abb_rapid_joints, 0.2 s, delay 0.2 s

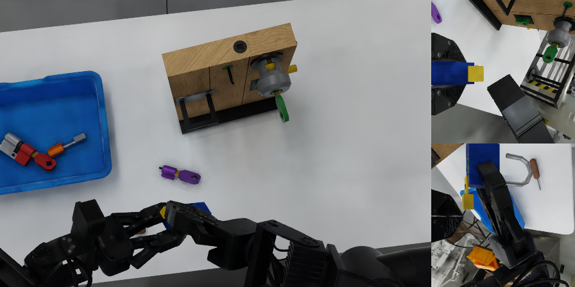R joints -47 -44 96 -130 74 20 39, 321 97 309, 48 69 -54, -11 66 74, 0. L joints -11 65 -56 -108 51 0 -24, 314 89 219, 25 -86 -45, -86 -41 31, 28. Camera 233 38 1178, 22 -2 -98, -11 -99 0
T_ROB_R: MoveAbsJ [-47.5,-44.5,95.6,-130.2,74.0,19.6,39.0], vmax, fine, tool0;
T_ROB_R: g_MoveTo 0.0;
T_ROB_L: MoveAbsJ [-11.2,65.2,-55.8,-108.2,50.7,0.0,-24.3], vmax, fine, tool0;
T_ROB_L: g_MoveTo 27.9;

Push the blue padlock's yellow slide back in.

T_ROB_R: MoveAbsJ [-44.9,-38.1,93.7,-127.7,75.6,20.2,45.9], vmax, fine, tool0;
T_ROB_L: g_MoveTo 0.0;
